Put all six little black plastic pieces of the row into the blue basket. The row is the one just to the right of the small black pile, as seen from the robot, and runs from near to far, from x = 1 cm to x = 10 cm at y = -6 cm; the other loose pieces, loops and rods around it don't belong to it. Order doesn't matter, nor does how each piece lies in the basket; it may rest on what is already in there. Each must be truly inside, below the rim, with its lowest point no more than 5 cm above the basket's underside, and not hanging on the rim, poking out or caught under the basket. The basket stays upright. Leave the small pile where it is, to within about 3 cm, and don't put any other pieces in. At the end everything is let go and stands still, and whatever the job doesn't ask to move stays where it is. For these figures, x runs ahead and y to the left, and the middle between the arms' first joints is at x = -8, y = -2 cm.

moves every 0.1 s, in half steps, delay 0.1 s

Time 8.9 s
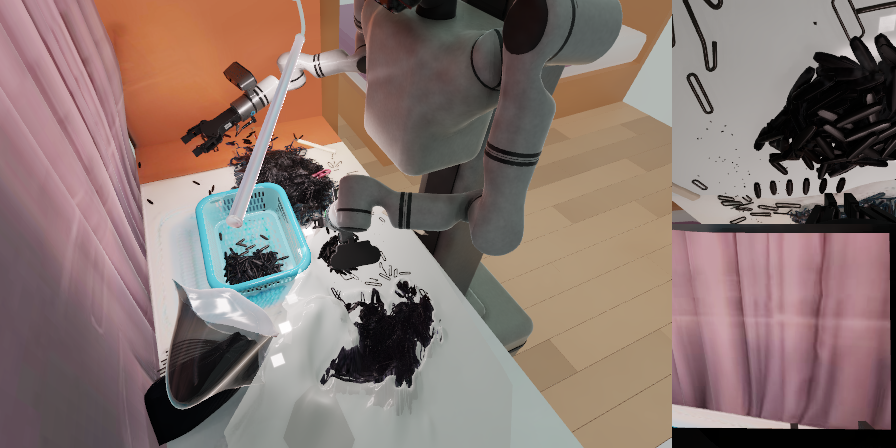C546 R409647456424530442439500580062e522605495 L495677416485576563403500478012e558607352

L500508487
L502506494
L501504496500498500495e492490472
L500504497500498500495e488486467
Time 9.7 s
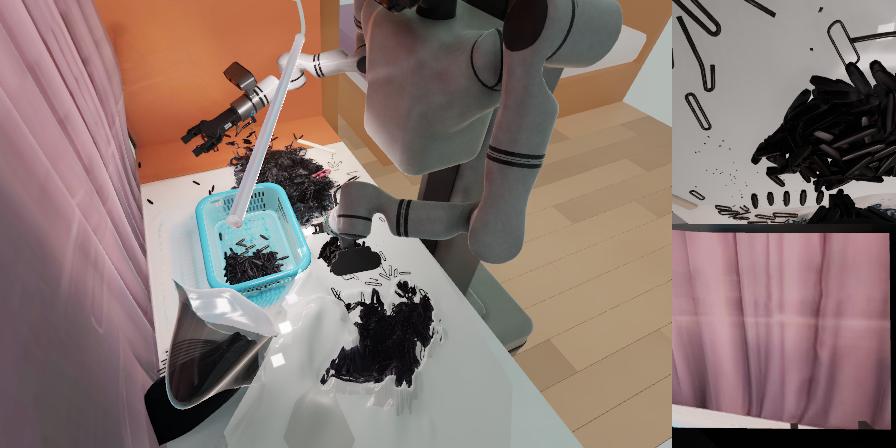C546 R409647456424530442439500580062e522605495 L495678414485577562403500477004e556604344

L502494501e491490480
L499486504500500500506e487488474
L493474499
L496466499
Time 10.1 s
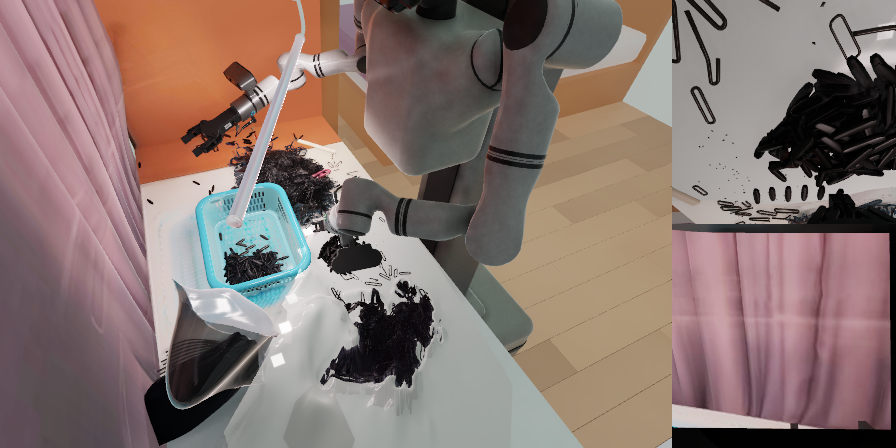C546 R409647456424530442439500580062e522605495 L495675415485577563403500476005e555603342

L498474499
L497484497
L497492497
L497496500e492494488
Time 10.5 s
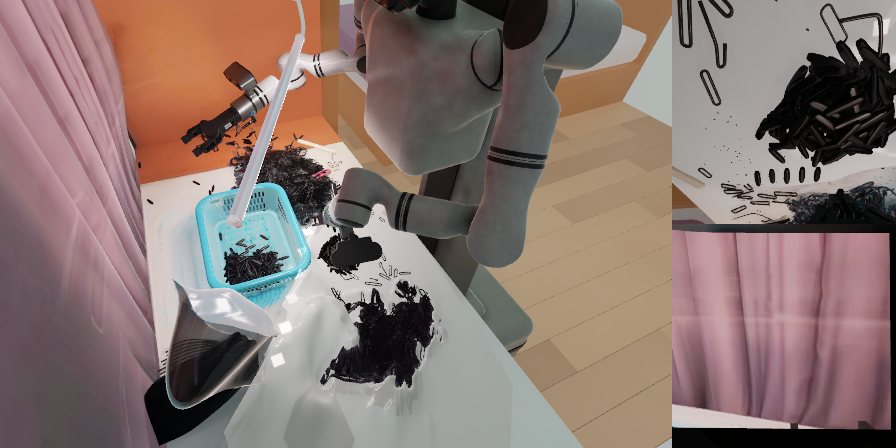C546 R409647456424530442439500580062e522605495 L495672415485577562403500477005e554602340

Le493494489
hold
hold
hold
